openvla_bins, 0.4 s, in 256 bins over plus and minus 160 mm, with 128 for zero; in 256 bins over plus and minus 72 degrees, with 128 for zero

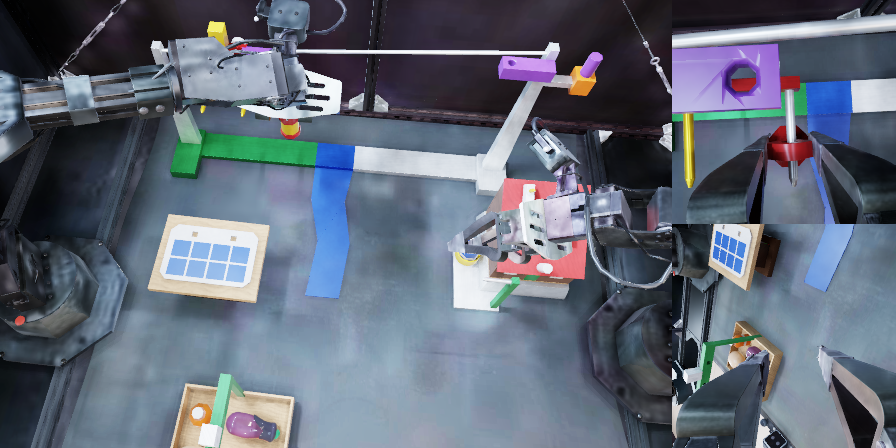R 157 25 657, -76 13 63, 65 12 75, 32. L -70 -173 793, 0 -10 100, 100 9 1, 24. Camera 838, 2 -44 -90

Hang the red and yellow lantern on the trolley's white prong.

128 128 128 128 128 128 128 128 122 132 128 128 128 69
